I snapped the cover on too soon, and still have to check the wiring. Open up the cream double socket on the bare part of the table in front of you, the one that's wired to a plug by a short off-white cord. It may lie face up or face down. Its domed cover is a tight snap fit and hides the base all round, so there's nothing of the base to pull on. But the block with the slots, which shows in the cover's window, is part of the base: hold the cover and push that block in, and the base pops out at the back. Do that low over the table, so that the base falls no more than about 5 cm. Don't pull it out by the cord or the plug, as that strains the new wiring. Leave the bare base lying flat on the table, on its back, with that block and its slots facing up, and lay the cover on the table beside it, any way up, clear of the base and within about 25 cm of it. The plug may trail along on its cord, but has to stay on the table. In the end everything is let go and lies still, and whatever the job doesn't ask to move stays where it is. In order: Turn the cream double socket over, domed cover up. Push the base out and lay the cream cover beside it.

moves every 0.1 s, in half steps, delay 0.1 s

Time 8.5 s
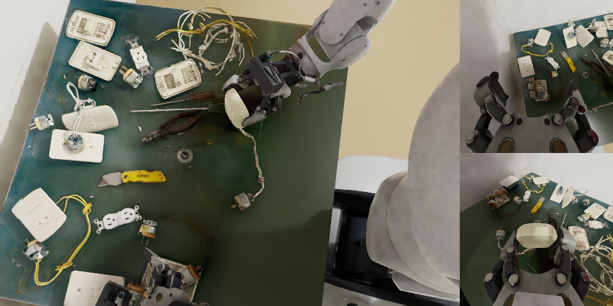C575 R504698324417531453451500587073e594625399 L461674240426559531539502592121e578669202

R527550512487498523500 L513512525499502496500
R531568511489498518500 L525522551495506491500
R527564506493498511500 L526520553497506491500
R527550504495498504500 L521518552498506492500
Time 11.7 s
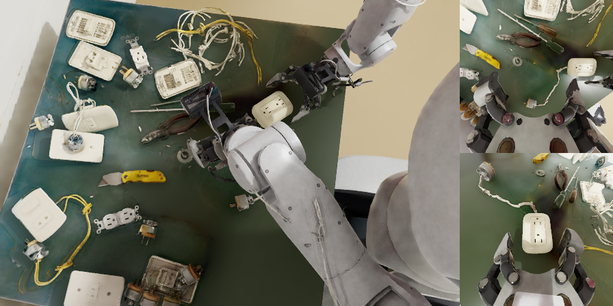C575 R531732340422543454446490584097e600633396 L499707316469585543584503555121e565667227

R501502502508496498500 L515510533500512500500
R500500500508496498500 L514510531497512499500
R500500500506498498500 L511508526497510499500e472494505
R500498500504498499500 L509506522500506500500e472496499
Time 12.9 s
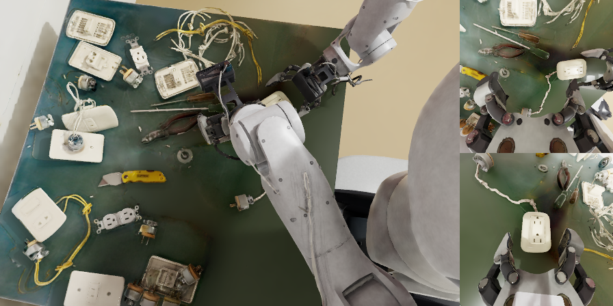C575 R531732340424548456443484580097e600631397 L504711327476586545590503543121e556665230

hold
hold
hold
R486506490502494499500
R472512480502488499500
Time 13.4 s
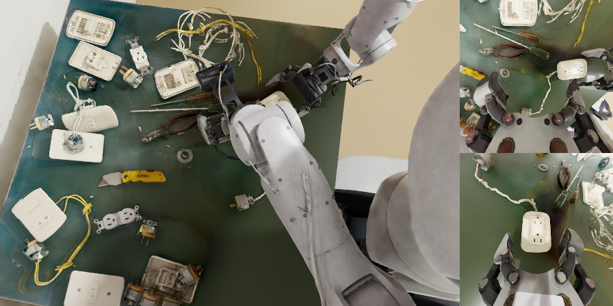C575 R531733339425549456442483580097e599631397 L504712327476586544590503543121e556665230

R469508483500488500500
R475506487500492500500
R485502494501498502460 Le485498494
R493500498501500502460 Le485498494
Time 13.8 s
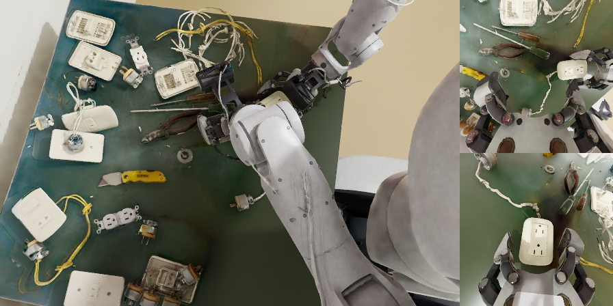C575 R527735336428550451437484576090e596633396 L504712327476586545590503543121e556665230

R498500501500500500460
R498500501500500500460
R499500503500500500460
R499500503500500500460
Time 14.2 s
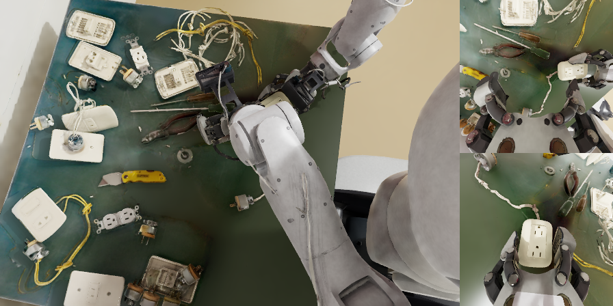C575 R526735336428549451437483576072e596633395 L503712327476586544590503543121e555665229

hold
hold
L508502504499516503500
L517506507497530503500
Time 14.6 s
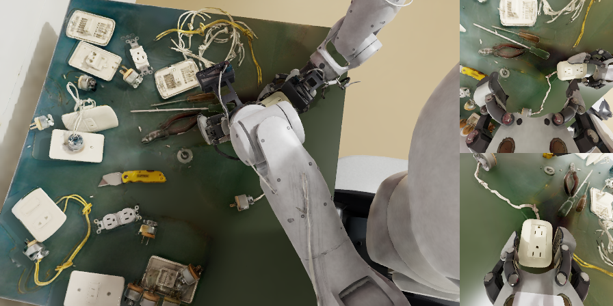C575 R526735336428549451437483576072e596633395 L504712327477586545591503540121e554665229

R500488500 L520518515497534505500
R500478500 L523526524499534504500
R498474501 L523534526499522503500
R498478501 L517532526499512503500
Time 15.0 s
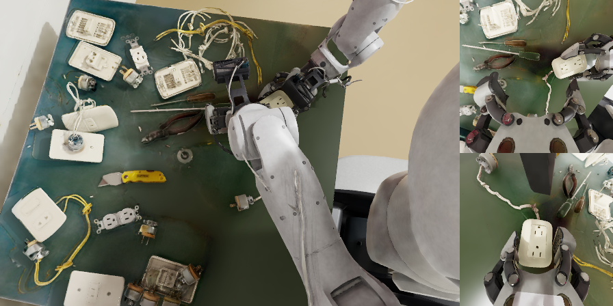C575 R526732336428550451437483576072e597632396 L509716331485586549598506519121e551664229

R500484500 L517526526498508501500
R499486498 L511520522498506501500
R499492498 L508516516
L506514513e487494506
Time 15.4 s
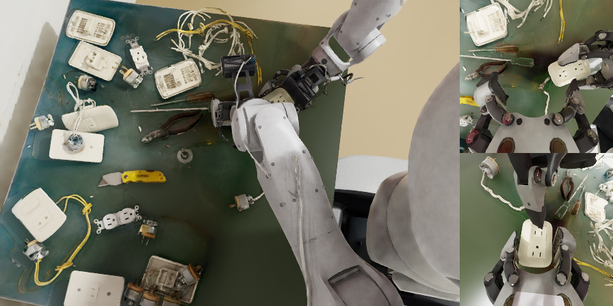C575 R526729336428550451437483576072e598630397 L511721336487586549599507514121e550662232

L506510511e487494504
L502510508
L502510508
L503508509
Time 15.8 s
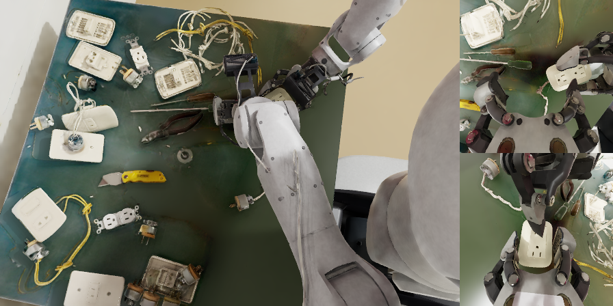C575 R526729336428549451437483576072e598630397 L512724337488587548599507513121e549661234

L503508509
L502506506
hold
Le491496499
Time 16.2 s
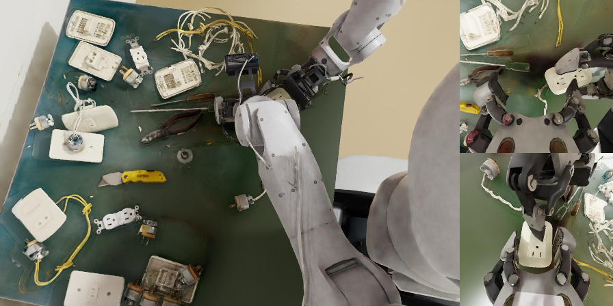C575 R526729336428549451437483576072e598630397 L513725338488587548599507513121e549661235

L501498502e491496497
L498498501
hold
hold
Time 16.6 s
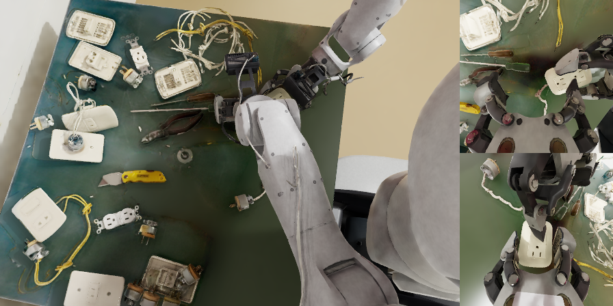C575 R526729336428549451437483576072e598630397 L513725339487587548599507513121e548661235

L502510506
L503522509
L504524505
L501518502
L500514500
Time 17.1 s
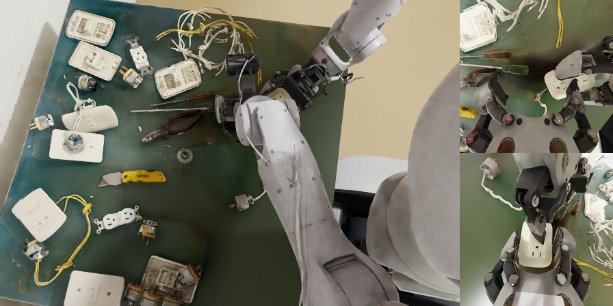C575 R526729336428550451437483576072e598630397 L513728340488586549599507513121e548660236

L499516496
L499520498
L499520503e487492504
L501508502e485492501
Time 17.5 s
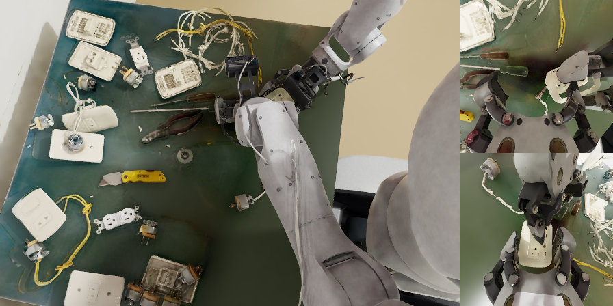C575 R526729336428549451437483576072e598629397 L513731340488586549599507513121e547660237

L497498499
L500466494
L501436491
L502452499
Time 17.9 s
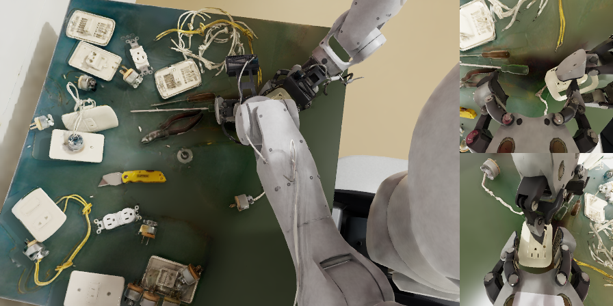C575 R526729336428549451437483576072e598629397 L513727340487587548599507513121e546659236

L500486500
L501504496
L501504497
L501504497
L501504497
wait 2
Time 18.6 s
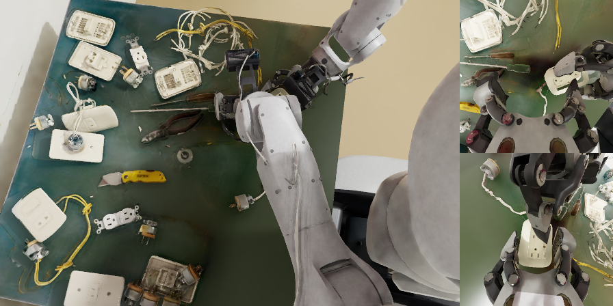C575 R526729336428549451437483576072e598629398 L513723340487586549599507513121e545660234

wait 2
R513486513500496500490 L496472489
R525472525 L493444479
R523476526500498500490 L491448486
R536488532500494500490 L491454486503498501500
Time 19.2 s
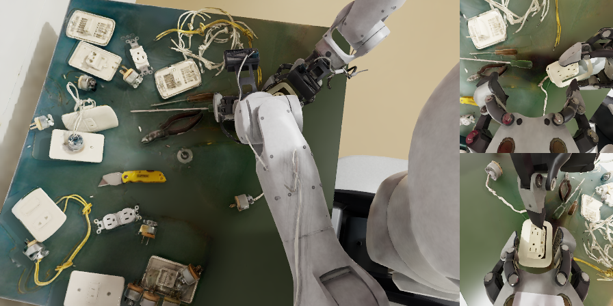C575 R529726339429549449435483574072e601626399 L512717337488587548599507513121e544660232

R548492543500490500490 L491450478500494500500
R554498554501492497490 L489444480502492499500
R554506554501492497490 L489446480503488501500
R553516552502490499490 L488450477501484502500
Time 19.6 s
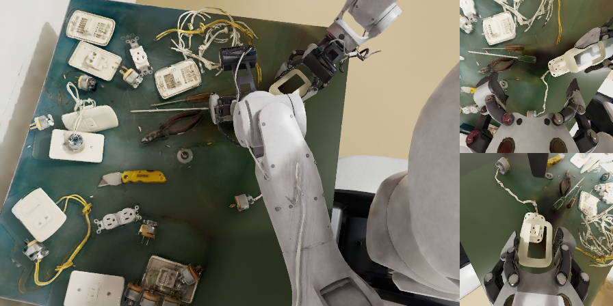C575 R537724346433548444430483570072e606621400 L511708333485587548598507518121e544661228

R552520548501492497490 L491454480500486500500
R541516535501494497490 L493466485502490499500
R528522522 L496482493e486496490
R521528514499496498490 L497496497e482494491
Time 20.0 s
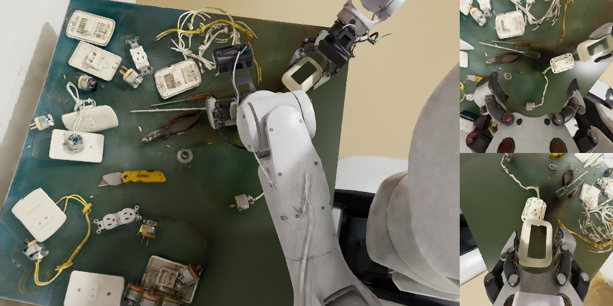C575 R545727355436549441427482566072e607620400 L509700329482587546596506527121e544661227

R520528508 L496496501
R515524508 L497496503
R515520506 L498496501
R512516504 L498496501
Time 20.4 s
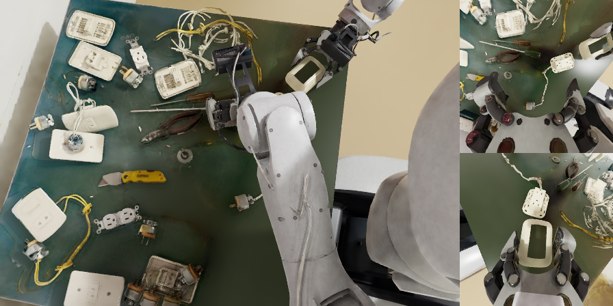C575 R548731357437549440425483564072e605623400 L509700329481587546596506527121e542661225

R511514503499498498490 Le484492495
R509512503 Le481490494
R511512503
R513512502
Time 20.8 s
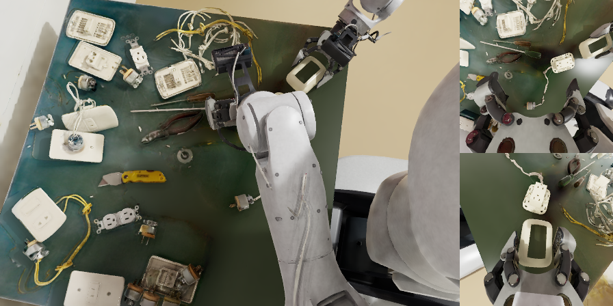C575 R549734358437549440425483564072e604625399 L509700329481587546596507527121e540660225

R509508501
R506504500
R504502499
R504502501
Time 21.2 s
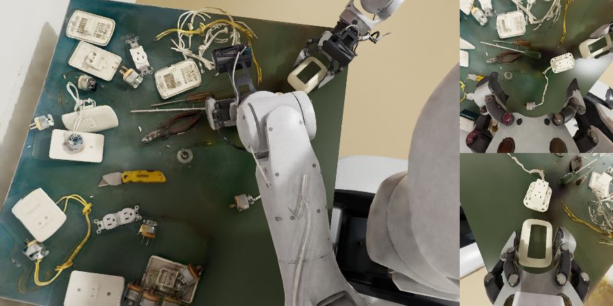C575 R549735358438549439425483564072e604626399 L509700329481586547596507527121e540660225

R504502501
R506500498
R504500499
hold
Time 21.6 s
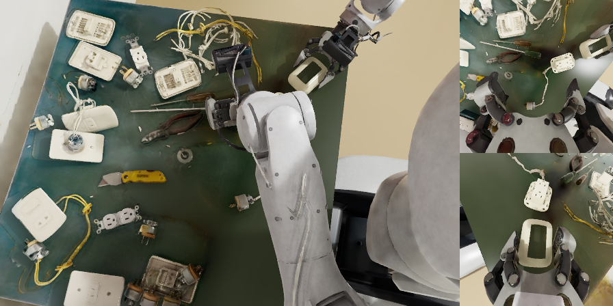C575 R550735358438549439425483564072e604626399 L509700329481586547596507527121e540660225

hold
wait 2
R500502500500498500526
R500504500500498500526
R505472503500500500521
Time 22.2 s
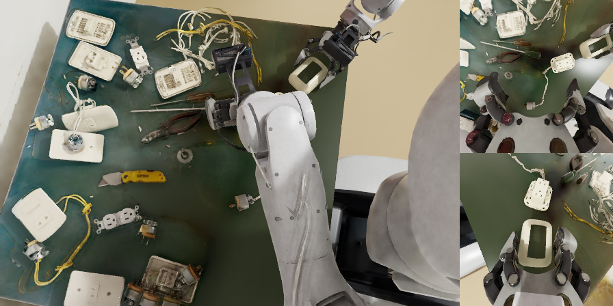C575 R550735359438549439425483564084e605625399 L509700329481586547596507527121e540660225

R511442507500500500505
R518412523
R524394534
R509430528
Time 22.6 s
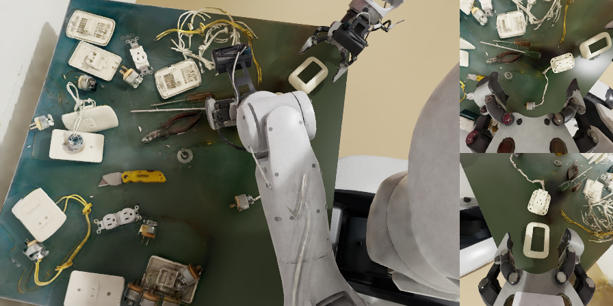C575 R554723360439549438424485563097e611616401 L509700329481586547596507527121e540660225

R497476516
R494496502
R496498499
R496498499
R496498501
hold
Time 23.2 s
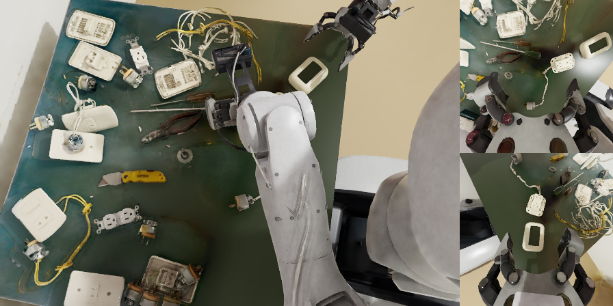C575 R555717363438549439425484564097e616610401 L509700329481586547596507527121e540660225

hold
hold
hold
hold
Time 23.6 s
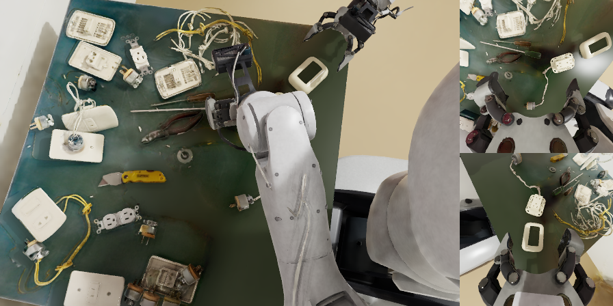C575 R555717363438549439425483563097e616610401 L509700329481586547596507527121e540660225

hold
hold
hold
hold
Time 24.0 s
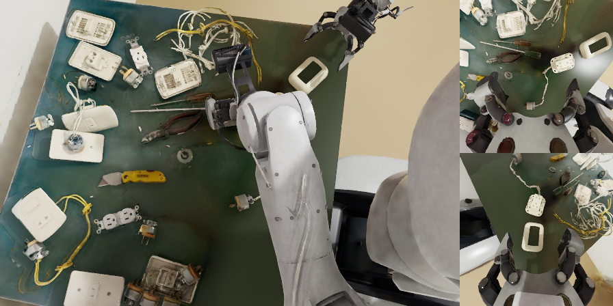C575 R554717363438549439425483563097e616610401 L509700329481586547596507527121e540660225

hold
hold
hold
hold
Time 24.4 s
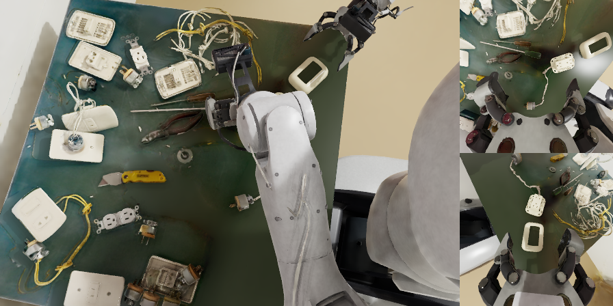C575 R554717363438549439425483563097e616610401 L509700329481586547596507527121e540660225

done
